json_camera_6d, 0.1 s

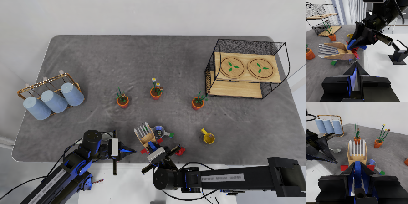R -3 180 751, -47 -50 73, 85 -49 21, 14. L -80 203 752, 90 10 43, 8 92 -38, 0. Camera 887, -1 -41 -91
{"right": {"position": [-0.003, 0.180, 0.751], "rotation": [-0.249, -0.716, -0.653, 0.845, -0.489, 0.214], "gripper": 0.014}, "left": {"position": [-0.080, 0.203, 0.752], "rotation": [0.434, -0.378, -0.818, 0.079, 0.920, -0.383], "gripper": 0.000}}

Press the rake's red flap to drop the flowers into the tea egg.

{"right": {"position": [-0.003, 0.180, 0.751], "rotation": [-0.250, -0.716, -0.652, 0.845, -0.490, 0.214], "gripper": 0.000}, "left": {"position": [-0.077, 0.214, 0.750], "rotation": [0.452, -0.388, -0.803, 0.062, 0.912, -0.406], "gripper": 0.000}}
